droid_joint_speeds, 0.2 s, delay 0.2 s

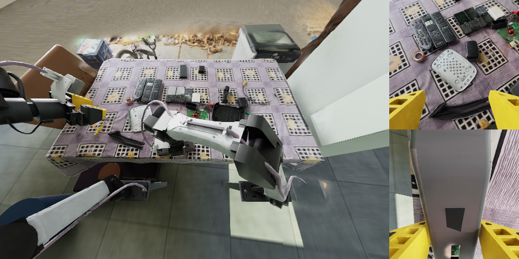R joints 63 130 104 -65 0 -35, 193 81 28, -1 1 -100, 99 15 -1, 49. L joints 29 70 69 -63 38 51, 282 355 235, 60 -36 -72, -50 -86 1, 73. Camera 47 -4 555, 42 1 -91, 0 -100 -1

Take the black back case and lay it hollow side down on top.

[0.00, 0.02, -0.03, 0.06, 0.00, 0.00, 0.55, 0.00, 0.00, 0.00, 0.00, 0.00, 0.00, 0.21]
